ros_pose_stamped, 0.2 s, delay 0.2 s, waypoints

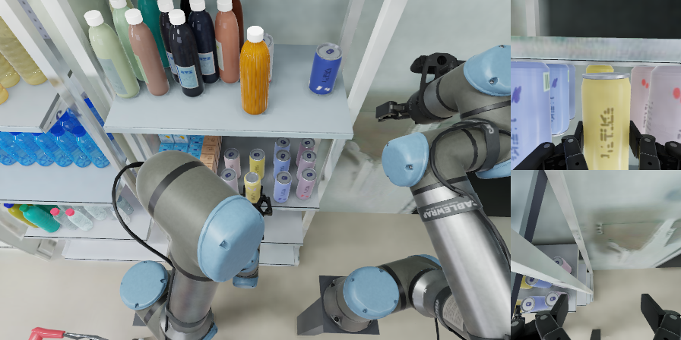R 373 -341 426, 49 1 -87, -2 -100 -2, 88. L 349 22 81, 100 -3 0, 3 100 -5, 54. Camera -139 4 983, 53 1 -85, 3 -100 1
right_pose: {position: {x: 0.3727, y: -0.3414, z: 0.4256}, orientation: {x: -0.967, y: 0.014, z: -0.253, w: 0.008}}
right_gripper: {position: 0.0876}
left_pose: {position: {x: 0.3485, y: 0.0217, z: 0.0810}, orientation: {x: -0.005, y: 0.708, z: -0.028, w: 0.706}}
left_gripper: {position: 0.0541}

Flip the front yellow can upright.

left_pose: {position: {x: 0.2948, y: 0.0215, z: 0.0934}, orientation: {x: -0.267, y: 0.654, z: -0.285, w: 0.648}}
left_gripper: {position: 0.0140}
